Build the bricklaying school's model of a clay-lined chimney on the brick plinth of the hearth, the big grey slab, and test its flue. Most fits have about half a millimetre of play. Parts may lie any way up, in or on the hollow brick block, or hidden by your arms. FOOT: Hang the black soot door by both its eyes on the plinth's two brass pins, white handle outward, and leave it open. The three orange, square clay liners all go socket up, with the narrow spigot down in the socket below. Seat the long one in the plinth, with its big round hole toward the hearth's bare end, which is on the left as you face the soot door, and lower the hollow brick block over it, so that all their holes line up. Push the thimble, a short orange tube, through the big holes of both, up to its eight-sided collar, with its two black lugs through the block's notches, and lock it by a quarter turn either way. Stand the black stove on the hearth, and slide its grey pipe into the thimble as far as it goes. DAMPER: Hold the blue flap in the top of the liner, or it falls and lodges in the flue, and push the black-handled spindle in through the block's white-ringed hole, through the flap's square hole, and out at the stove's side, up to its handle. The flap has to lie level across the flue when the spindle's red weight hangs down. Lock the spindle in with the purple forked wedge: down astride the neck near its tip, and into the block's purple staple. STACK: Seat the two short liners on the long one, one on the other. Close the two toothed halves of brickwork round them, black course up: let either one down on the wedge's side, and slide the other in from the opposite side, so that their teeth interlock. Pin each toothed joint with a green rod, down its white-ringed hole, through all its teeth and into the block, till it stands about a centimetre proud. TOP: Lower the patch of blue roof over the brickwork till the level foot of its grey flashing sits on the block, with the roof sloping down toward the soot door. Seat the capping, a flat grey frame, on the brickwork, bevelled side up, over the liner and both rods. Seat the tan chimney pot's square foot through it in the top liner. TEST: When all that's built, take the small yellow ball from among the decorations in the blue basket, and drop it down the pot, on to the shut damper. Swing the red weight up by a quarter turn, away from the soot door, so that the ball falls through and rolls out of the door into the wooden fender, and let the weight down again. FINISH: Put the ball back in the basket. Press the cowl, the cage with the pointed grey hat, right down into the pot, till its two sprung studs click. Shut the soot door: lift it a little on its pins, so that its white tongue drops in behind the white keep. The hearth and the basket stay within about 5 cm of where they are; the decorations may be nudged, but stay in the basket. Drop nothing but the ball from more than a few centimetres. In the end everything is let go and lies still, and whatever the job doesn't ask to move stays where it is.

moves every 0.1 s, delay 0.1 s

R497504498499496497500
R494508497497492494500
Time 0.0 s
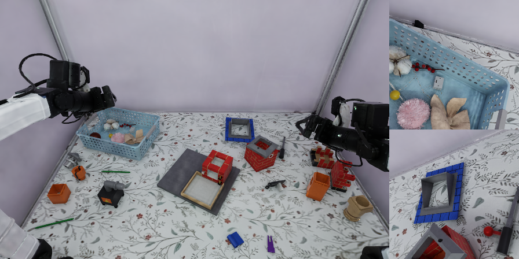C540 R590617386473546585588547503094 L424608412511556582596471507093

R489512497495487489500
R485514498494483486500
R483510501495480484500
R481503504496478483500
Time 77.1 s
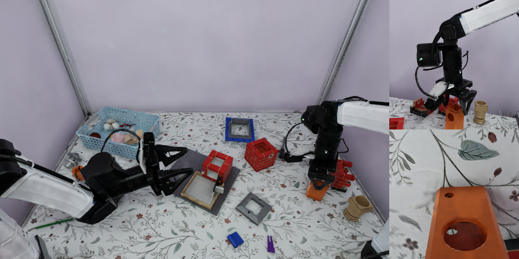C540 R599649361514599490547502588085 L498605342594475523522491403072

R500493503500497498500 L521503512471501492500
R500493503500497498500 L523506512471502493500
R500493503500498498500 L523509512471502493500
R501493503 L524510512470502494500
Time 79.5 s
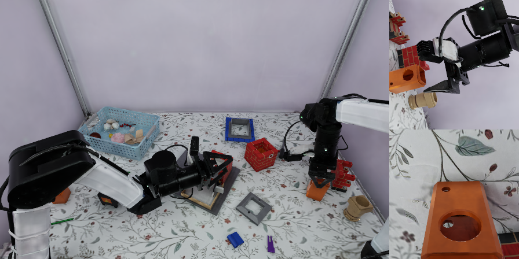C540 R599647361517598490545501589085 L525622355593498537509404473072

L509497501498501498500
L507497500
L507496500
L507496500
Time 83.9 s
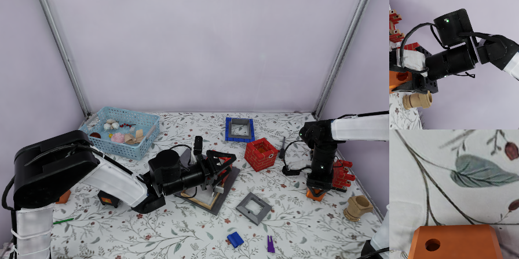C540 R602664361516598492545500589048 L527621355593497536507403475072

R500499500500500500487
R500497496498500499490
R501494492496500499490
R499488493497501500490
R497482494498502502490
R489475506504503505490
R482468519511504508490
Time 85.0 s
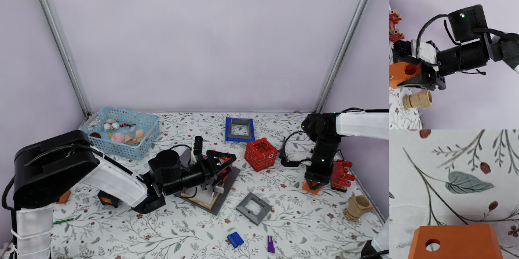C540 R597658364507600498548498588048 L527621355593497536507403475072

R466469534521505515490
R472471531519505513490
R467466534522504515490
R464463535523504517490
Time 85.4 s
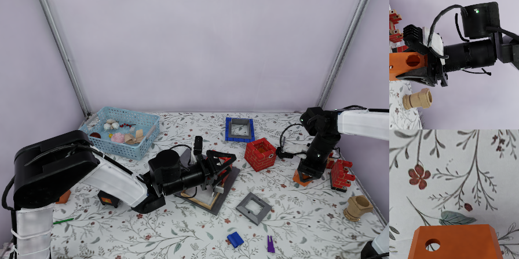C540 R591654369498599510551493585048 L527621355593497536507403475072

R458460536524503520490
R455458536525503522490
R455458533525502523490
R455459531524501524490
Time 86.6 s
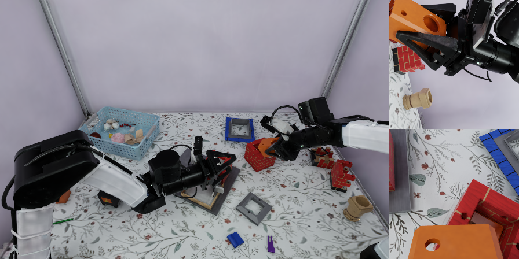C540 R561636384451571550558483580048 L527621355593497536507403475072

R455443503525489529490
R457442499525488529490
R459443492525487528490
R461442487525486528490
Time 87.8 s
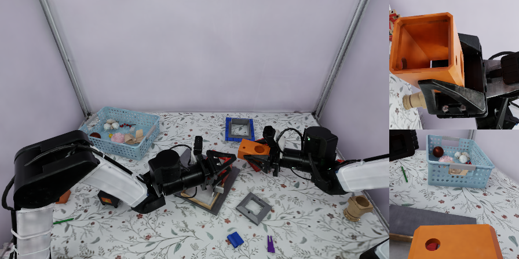C540 R540626369412516544541481589048 L527621355593497536507403475072

R492476481511493511490
R494482484508494509490
R495486486506495507490
R495486488505495506490
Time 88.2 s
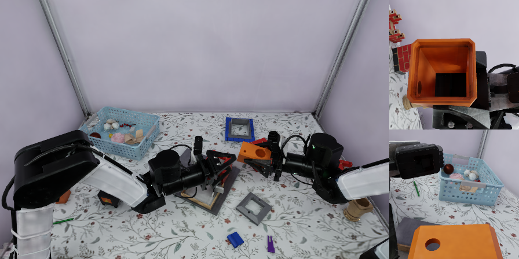C540 R539624364409508540537478590048 L527621355593497536507403475072

R495487489505496506490
R495489490504496505490
R495492491503497504490
R496491492503497504490
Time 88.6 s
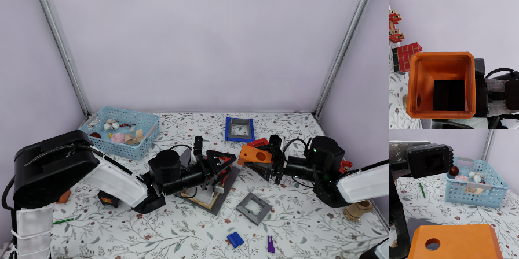C540 R538625362408507538536479591048 L527621355593497536507403475072

R496489494503498504490
R496488495504498504490
R496487496504498505490
R496486496504498505490
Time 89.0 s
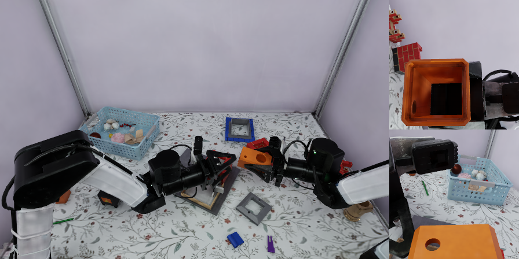C540 R538626361407508537535479591048 L527621355593497536507403475072

R496486496504498504490
R496486496504498504490
R496487497504498504490
R497488498504499503490
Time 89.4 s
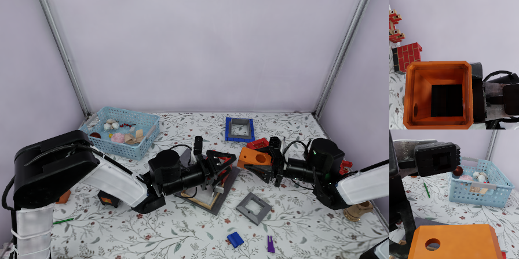C540 R538625360407506536534479592048 L527621355593497536507403475072

R499491500503500502490
R500495500
R500497501
R500498501
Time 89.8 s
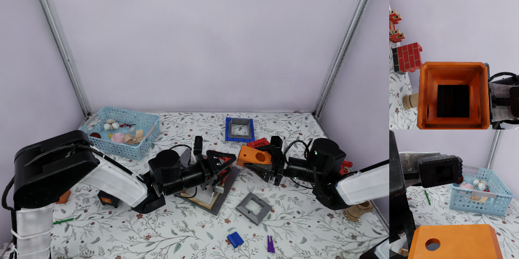C540 R537623360407503535534478591048 L527621355593497536507403475072

R500498501
R500498500
R500498500
hold
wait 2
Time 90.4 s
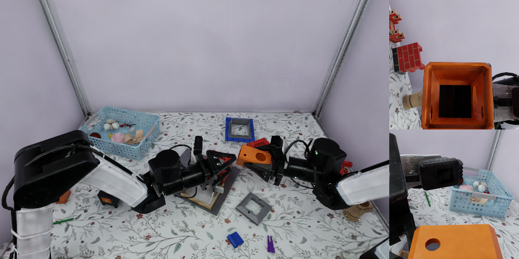C540 R537622360406503535534477591048 L527621355593497536507403475072

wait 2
L503503502500499501507
L506505504499499502507
L514505507499499503510
L521507508499499504506
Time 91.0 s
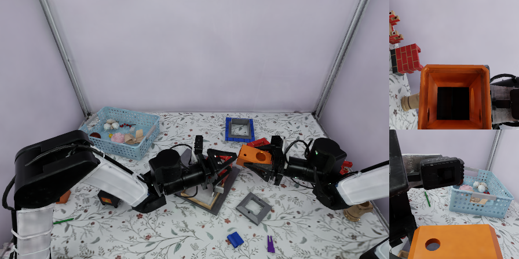C540 R537622359406503535534477591048 L528620355593497536506403475080

L526510509499499504500
L525512508499499505500
L519513507499499505500
L515512506499499505500
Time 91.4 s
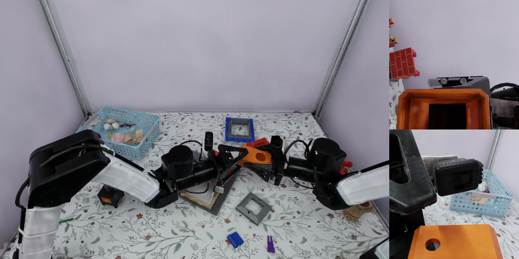C540 R537623360407503535534478591048 L536619357593496536506404474084

L512509506499499504500
L512508505499499503500
L511508504499499503500
L509508503499499503500
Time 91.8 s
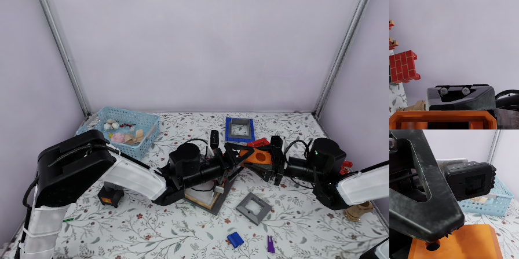C540 R537623360407503536534478591048 L540619359593497537507404474084

L509507503499500502500
L510505504
L508506503
L505507502
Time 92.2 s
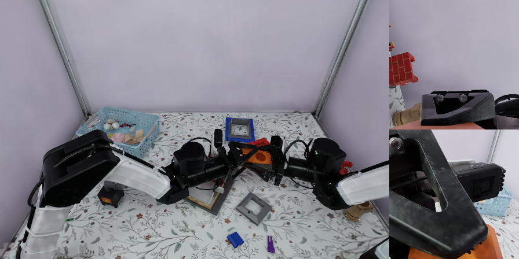C540 R537623360407503536534478591048 L543618360593496537506404473084

L502509500
L501509500
L501508500
L501508500
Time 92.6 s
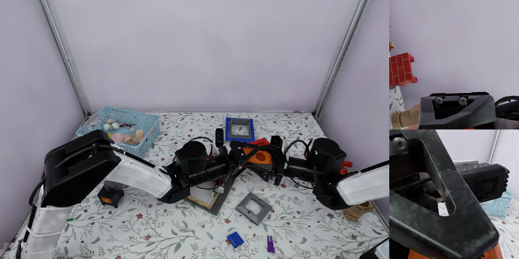C540 R537623360407503536534478591048 L543618360593496536507404473084

L501508501
L501506501
L501504501
hold
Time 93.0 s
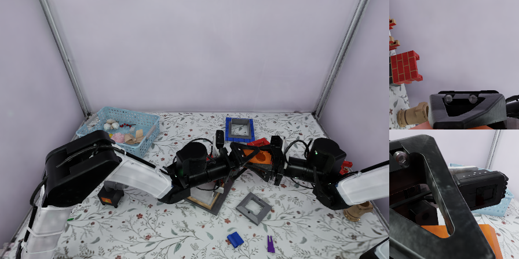C540 R537623360407503536534478591048 L543621360593499536509404475084

L500498500
L500497500
L500498500
L500498500
L500498500
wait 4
L500498500501500499460
L500498500501500499460
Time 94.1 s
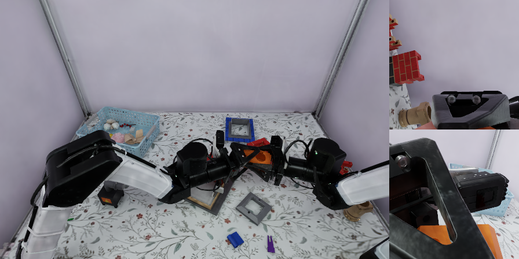C540 R537623360407503536534478591048 L543621360593499537509404475077

L500499500501500499465
L500498500501500499487
L500498500501500499487
L500498500501500499487
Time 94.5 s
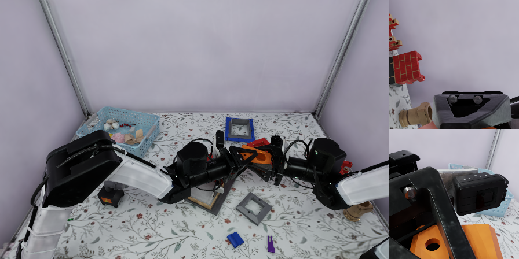C540 R537623360407503536534477591048 L543621360593499537509404475048

hold
hold
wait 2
L500499500500500499526
L500498500500500499526
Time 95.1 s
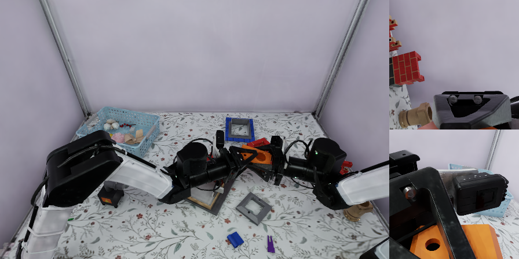C540 R537623360407503536534477591048 L543621360593499537509404474050

L500499500500500500521
L500502499
L496501498499500500500
L492497497500501499500
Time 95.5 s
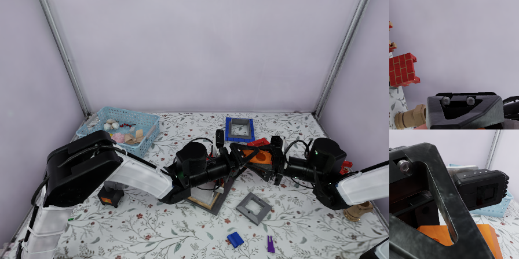C540 R537623360407503536534477591048 L543620360593497537507404473072

L482498494
L472500492
L465500487
L465488488
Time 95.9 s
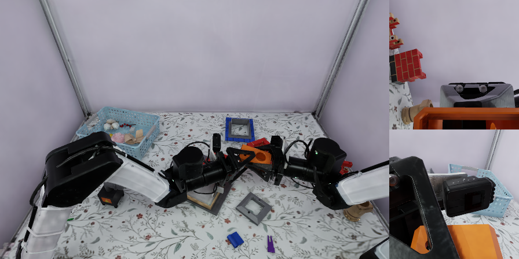C540 R537623360407503536534477591048 L540623358593499537509404474073

L471481492502500496500
L475484494501500497500
L478490494
L478495495
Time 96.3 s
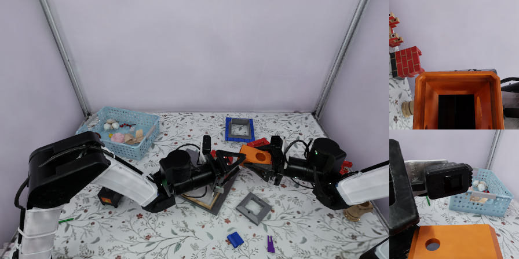C540 R537623360407503536534477591048 L533622355593497537508404473073

L480494496
L482492497
L485491497
L485492497500501500500
